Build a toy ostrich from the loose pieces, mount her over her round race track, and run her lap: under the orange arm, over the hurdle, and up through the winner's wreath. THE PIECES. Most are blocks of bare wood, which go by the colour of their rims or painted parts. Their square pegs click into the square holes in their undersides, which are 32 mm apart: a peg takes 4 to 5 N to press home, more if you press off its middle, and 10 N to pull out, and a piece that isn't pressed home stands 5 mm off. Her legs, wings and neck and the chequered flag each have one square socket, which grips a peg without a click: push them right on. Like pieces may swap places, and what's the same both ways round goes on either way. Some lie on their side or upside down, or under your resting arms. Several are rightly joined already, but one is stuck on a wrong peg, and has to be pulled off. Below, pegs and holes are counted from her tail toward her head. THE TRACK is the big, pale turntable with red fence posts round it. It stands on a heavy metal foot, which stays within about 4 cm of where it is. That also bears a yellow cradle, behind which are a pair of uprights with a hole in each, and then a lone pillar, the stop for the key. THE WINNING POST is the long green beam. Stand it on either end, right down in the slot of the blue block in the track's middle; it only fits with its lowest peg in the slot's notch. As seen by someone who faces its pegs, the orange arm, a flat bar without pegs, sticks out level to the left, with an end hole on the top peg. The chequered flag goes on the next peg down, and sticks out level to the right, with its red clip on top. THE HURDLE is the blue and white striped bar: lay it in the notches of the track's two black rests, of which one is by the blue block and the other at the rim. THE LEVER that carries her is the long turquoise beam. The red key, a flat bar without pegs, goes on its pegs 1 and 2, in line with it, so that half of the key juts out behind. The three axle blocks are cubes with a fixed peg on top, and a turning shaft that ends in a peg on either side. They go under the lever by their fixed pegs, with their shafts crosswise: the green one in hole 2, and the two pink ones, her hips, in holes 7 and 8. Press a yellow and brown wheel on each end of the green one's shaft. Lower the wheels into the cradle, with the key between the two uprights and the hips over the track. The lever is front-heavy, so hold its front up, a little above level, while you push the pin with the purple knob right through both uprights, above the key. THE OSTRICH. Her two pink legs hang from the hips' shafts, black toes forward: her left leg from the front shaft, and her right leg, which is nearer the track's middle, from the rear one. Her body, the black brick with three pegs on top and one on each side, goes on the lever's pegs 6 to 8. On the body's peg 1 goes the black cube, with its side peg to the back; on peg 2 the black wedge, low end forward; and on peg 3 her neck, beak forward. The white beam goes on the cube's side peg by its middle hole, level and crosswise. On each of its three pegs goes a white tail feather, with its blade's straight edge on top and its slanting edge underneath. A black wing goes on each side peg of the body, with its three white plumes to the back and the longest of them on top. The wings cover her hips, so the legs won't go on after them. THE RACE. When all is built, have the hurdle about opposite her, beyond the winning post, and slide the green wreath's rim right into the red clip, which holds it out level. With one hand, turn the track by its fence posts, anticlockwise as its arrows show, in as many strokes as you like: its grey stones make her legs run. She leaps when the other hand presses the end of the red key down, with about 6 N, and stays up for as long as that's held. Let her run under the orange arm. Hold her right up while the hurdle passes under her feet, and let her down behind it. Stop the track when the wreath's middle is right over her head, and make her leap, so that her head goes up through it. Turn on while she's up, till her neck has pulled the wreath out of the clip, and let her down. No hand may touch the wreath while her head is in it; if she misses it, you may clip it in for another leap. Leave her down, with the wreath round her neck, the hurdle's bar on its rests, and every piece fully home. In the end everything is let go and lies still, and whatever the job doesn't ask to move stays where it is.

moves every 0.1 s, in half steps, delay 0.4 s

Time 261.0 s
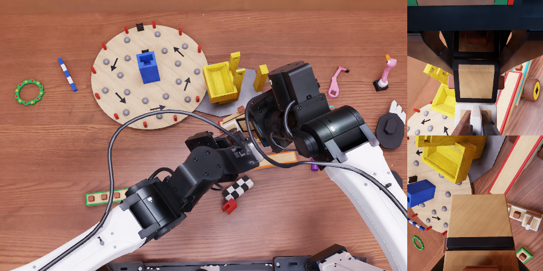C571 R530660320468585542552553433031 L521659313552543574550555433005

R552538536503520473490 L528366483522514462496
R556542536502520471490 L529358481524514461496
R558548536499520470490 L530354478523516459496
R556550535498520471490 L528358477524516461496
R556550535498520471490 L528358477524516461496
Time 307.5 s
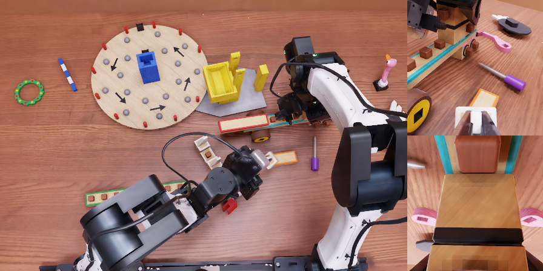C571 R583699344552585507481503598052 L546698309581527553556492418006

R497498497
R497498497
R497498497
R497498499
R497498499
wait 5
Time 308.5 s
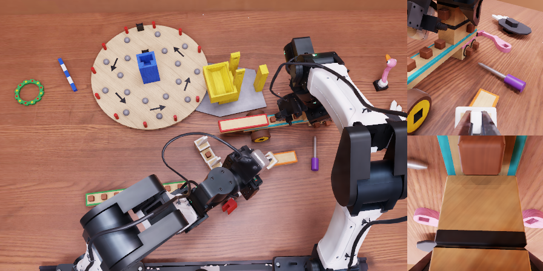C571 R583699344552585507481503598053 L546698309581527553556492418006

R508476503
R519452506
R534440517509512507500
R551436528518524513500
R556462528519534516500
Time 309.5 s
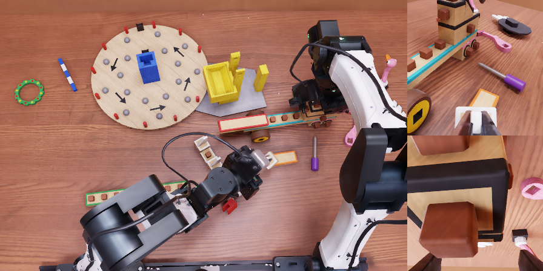C571 R591690346544590504495498600053 L546698309581527553556492418005

R537510525524544525500
R538510528524546525500
R539510530524546525500
R540510532524546525500
R540510532526544524500
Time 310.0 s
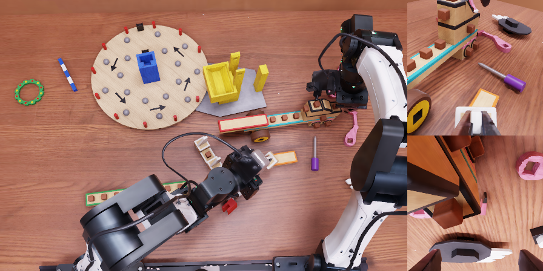C571 R601694348529596501526491596053 L546698309581527553556492418006

R540510532526544524500
R540508532524544525500
R541508534525544527500
R542510533525544527500
R544510532526544529500
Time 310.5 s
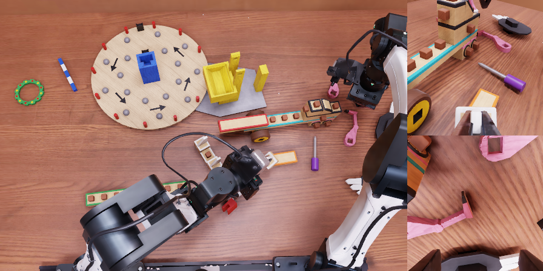C571 R609697351516598507552486584053 L546698309581527553556492418006

R544508532526544529500
R545508534526544529500
R543506535526544529500
R546506536527542531500
R546508536525542531500
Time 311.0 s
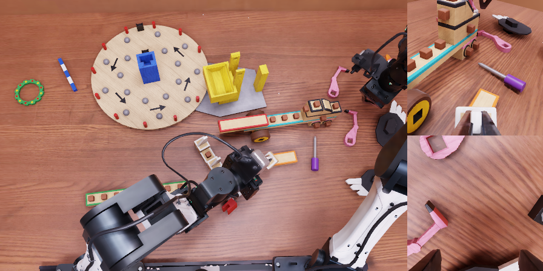C571 R618700355503598517575487564053 L546698309581527553556492418006

R548508536525540531500
R530504529520528525500
R521506528516522520500
R518506532516518515500
R521510533516518513500
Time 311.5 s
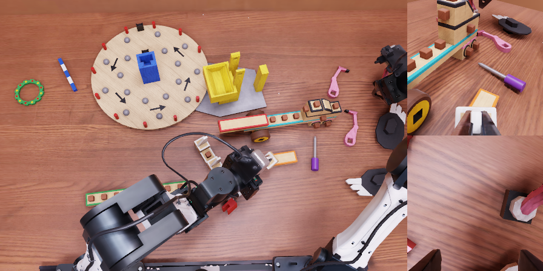C571 R629704360491594532592496538053 L546698309581527553556492418006

R522510524514516514500
R520506520511514511500
R515498522510510505500
R508492527511506500500
R504490528512504498500
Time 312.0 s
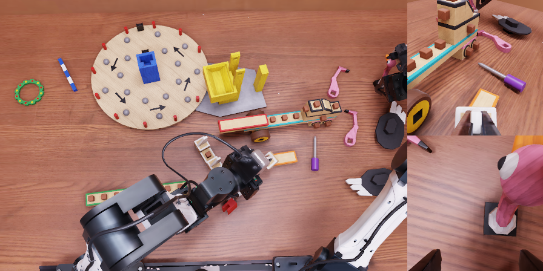C571 R631707363486591539596503529053 L546698309581527553556492418006

R502492529510502498500
R502494523508502499500
R501494519506500500500
R500494517506500498500
R499494515506500498500
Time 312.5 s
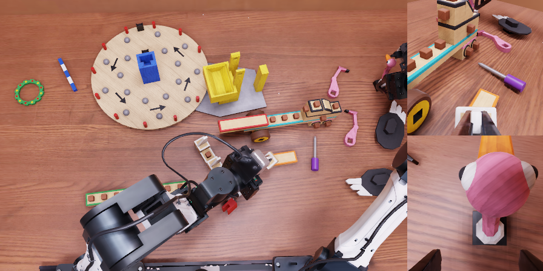C571 R633707366486589543597503525053 L546698309581527553556492418005

R499496515
R499496515
R499494515
R499496515
R499496515
R499496515
R499496515
R499494515
R498496511
R498498507
R500498506
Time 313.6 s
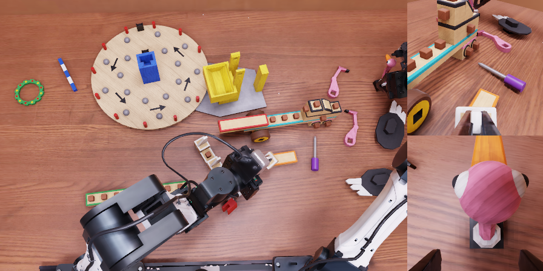C571 R633707367486589544597503525053 L546698309581527553556492418005

R500498506
R500498504
R500498504
R500498504
R500498504
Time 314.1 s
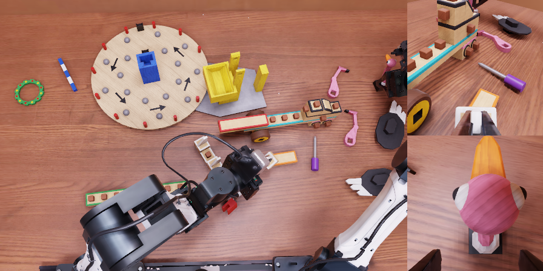C571 R633707367487589544597502525053 L546698309581527553556492418006

R500498504
R500498504
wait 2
R500494504
R501490508503500501500
R500494504
R497502499
R499504496
R499504496
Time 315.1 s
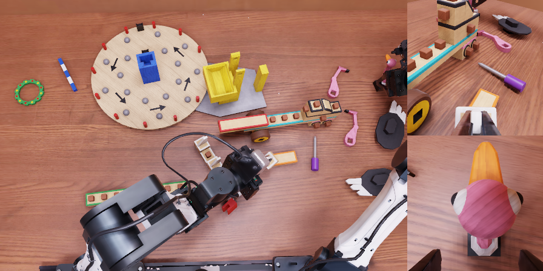C571 R633706369487588546597501525053 L546698309581527553556492418005

R499504496
R499504496
R499504496
R499504496
R499504496
R499504496
R499504496
R499506496
R499504496
R499504496
R499504496
R499504496500500500489
R499504496500500500489
R499504496498500501495
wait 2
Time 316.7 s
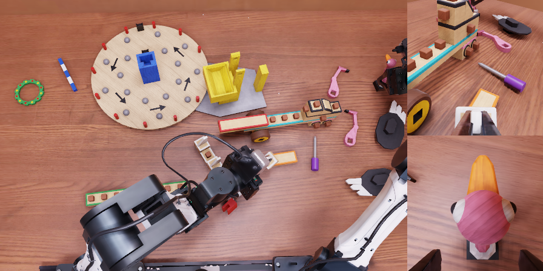C571 R633706369487588546597502525048 L546698309581527553556492418006

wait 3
R500508506501500497500
R500514511503500497500
R499520513
R495524508502500499500
R494528507
R493528505
R491528505
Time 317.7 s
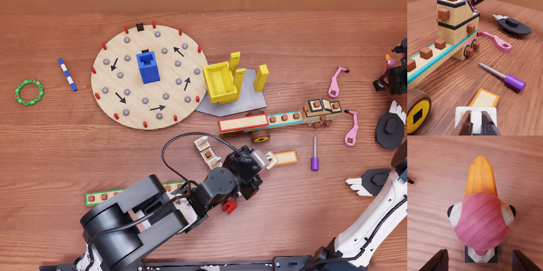C571 R633706370487587548597500525043 L546698309581527553556492418006

R491528505
R493522503
R496516500
R497512499
R497510499
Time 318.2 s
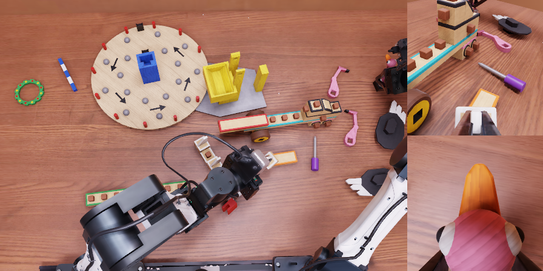C571 R632710372487587548597500525043 L546698309581527553556492418005

R497510499
R497510499
R497510499
R497510499
R497510499
R497510499
R497510499
R497510499
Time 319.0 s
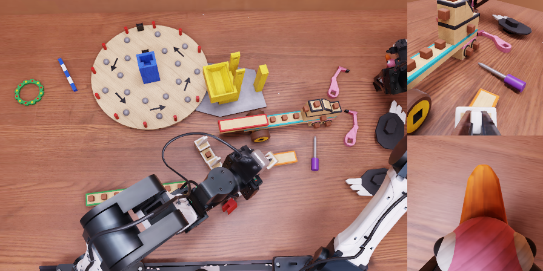C571 R632711372487587548597500525043 L546698309581527553556492418006

R497508499
R496504501
R497500503
R500498504
R501496504
R501492504
R504488505
R504488505
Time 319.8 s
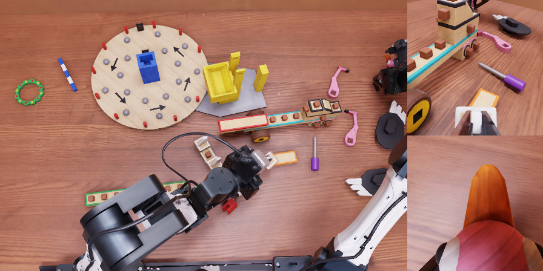C571 R631712372487587547597501525043 L546698309581527553556492418005

R504488505
R504488505
R504488505
R504488505
R504488505
R504490505
R502492506
R501494504
R503496501
hold
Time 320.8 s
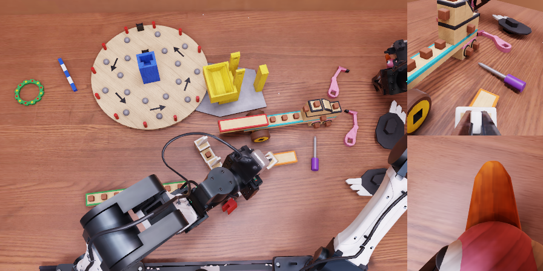C571 R632712372487587548597501525043 L546698309581527553556492418006

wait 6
R504492500
R507486502
R508488503
R505494502
R504502499
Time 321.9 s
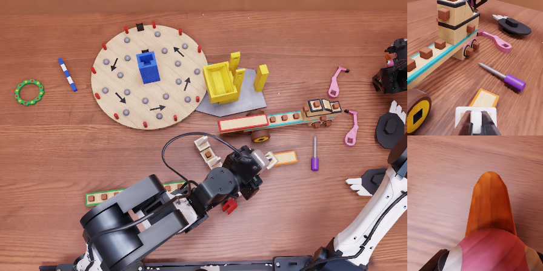C571 R631711373487587547597501525043 L546698309581527553556492418006

R503504497
R503504497
R503504497
R503504497
R503504497
R503504497
R503504497
R503504497
R501504497
hold
R499504498499500498460
R499504498499500498460
R501504497498500501482
R501504497500500500489
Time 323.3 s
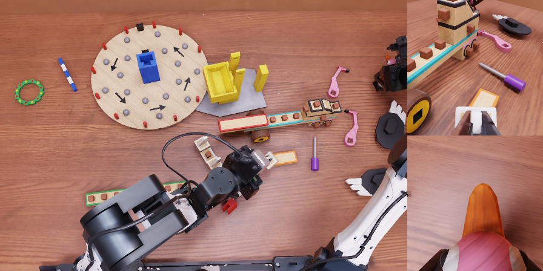C571 R632709373487587548597500525043 L546698309581527553556492418005

R499504498500500500489
R500504500500500500489
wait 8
R497504499
R497504499
R497504497
R499504496
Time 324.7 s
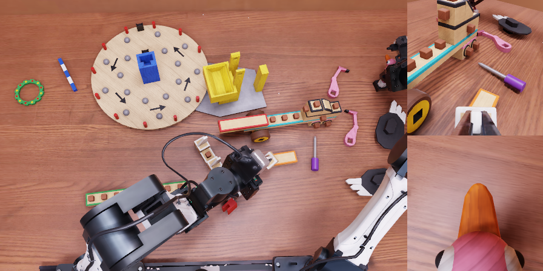C571 R632709373488587548597500525011 L546698309581527553556492418005

R499504496
R497468499 L501464502501500497496
R497432499502500499490 L501428502504500494496
R491408499498514501490 L503380503507500491496
R484394497496528501490 L506346504508500488496
R478404491493536503490 L519350510510502488496
R473410491494540502490 L532356518511502485496
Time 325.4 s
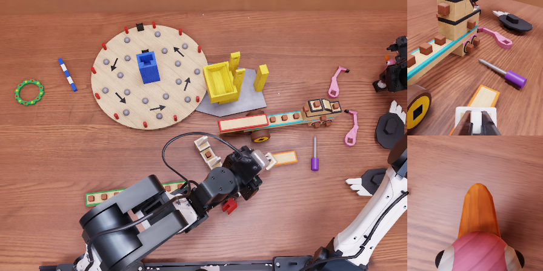C571 R631708372487588546597502525011 L545698308580530552557492418005

R479418495498534501490 L530388517508502488496
R481432488496534501490 L532450518506502493496
R480446480493534503490 L539496519506502493496
R476452477490534502490 L545536524503502497496
R478452482494528500490 L537546520
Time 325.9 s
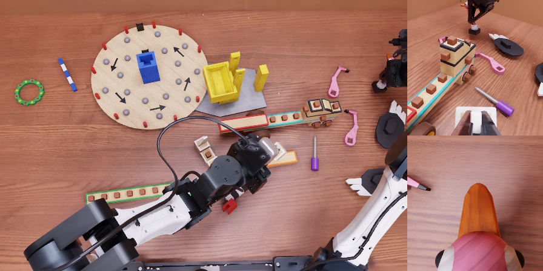C571 R627701369491592539599507507011 L548677310580528552556492418006

R476446481494534500490 L541544519
R474442476491540499490 L549532522505504496496
R477444479495534498490 L545522517505504496496
R475442479495538498490 L535524513
R472442472492544497490 L533512513505504496496
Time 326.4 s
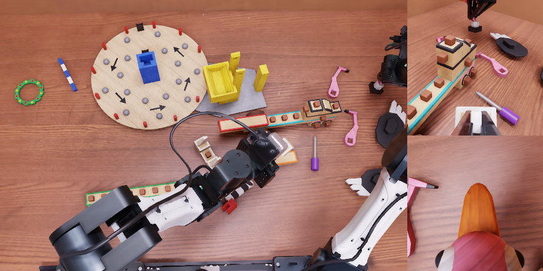C571 R624699366494595532599510487011 L553685314580528552556492418005

R468442467490552495490 L530500510505504496496
R466438468491556493490 L521494505503504497496
R468438467495558491490 L518484502505504496496
R470440464496560489490 L518482502505504496496
R471442462495560487490 L516484503505502496496
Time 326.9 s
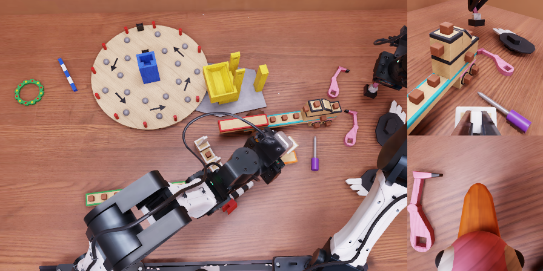C571 R618696362500597523593508463011 L558693317580528552556492418005

R471442462496560484490 L516484503505504496496
R471442462500560483490 L516484503505504496496
R472442459501562480490 L515484501505504496496
R472442459504562477490 L515484501505504496496
R472442459506562476490 L515486501505504496496
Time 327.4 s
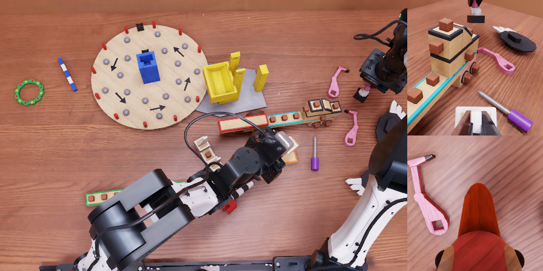C571 R609692356512599512574499432012 L558693317580528552556492418005

R471442457509560473490 L515486501503504497496
R473442457511560472490 L515488501
R476444460515556471490 L515488501
R482448464517548472490 L515486501
R488454468518542474490 L515488501
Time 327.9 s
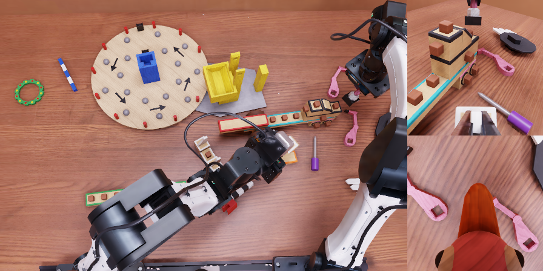C571 R601687350525597503546491412012 L558692317581527553556492418005

R494464479516530479490 L515486501
R500472487514520482490 L515488501
R500478489511512485490 L515486501
R500480496512508487490 L515486501
R499478498512504487490 L515486501
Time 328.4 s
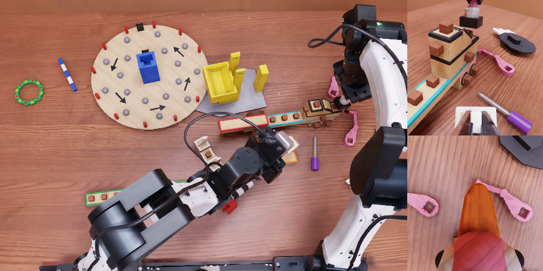C571 R596685345536593500524491403012 L558692317581527553556492418005

R499482498512504487490 L515486501
R500480494509502490490 L515488501
R500480494506502493490 L513492500
R500480494504502494490 L507498497
R500480494505502496490 L507502497
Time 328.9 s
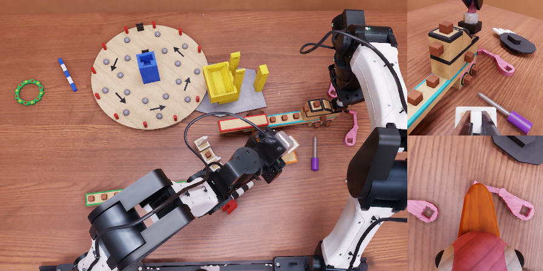C571 R595687345542591502519493402012 L559691318581526553556492418005

R500480496505502496490 L507502497
R500480496504502494490 L507500497
R500480494504500494490 L506500498
R500480496504500494490 L505498496
R500480494504500494490 L505500496
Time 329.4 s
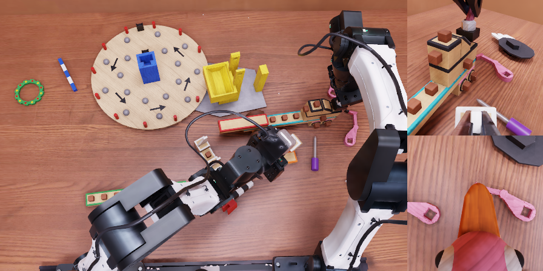C571 R595687345542591502519494402012 L559691318581526552556492418005

R500480494504500494490 L505500496
R500480494504500494490 L506500498
R502480495504500494490 L505500496
R500480494505500496490 L505500496
R502482495 L505500496
R502482495 L506500498
R502476493 L506500498
R502470493505500496490 L506500498
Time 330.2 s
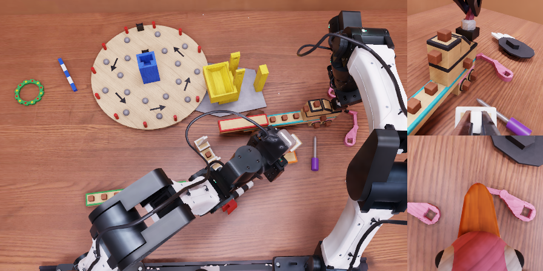C571 R595687345543590503518494402012 L559691318581526552556492417005

R502474495505500496490 L506500498
R502478495505500496490 L506500498
R502478495505500496490 L503500497
R502478495505500496490
R502478495505500496490
R502478495505500496490
R501480497505500496490
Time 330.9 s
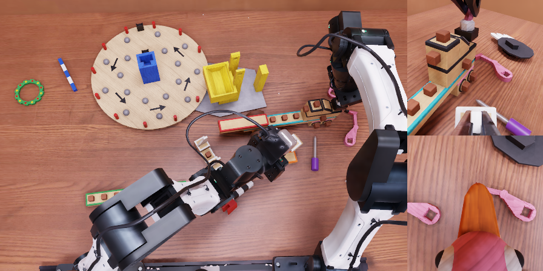C571 R595687345543590503518494402012 L560691318582525552555492417005

R502484499
R502492499
hold
hold
hold
R496502501
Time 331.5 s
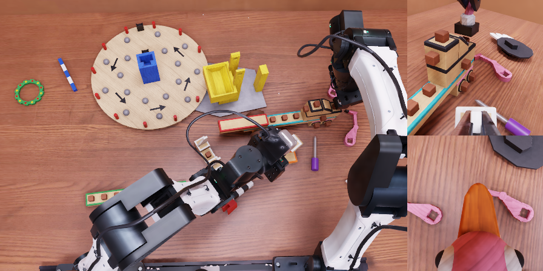C571 R595684345544590505518496402012 L560691318582525552555492417005

R493508503
R493510503
R494508502
R498506501
R498504501
R499504503
R499504503
R499504503
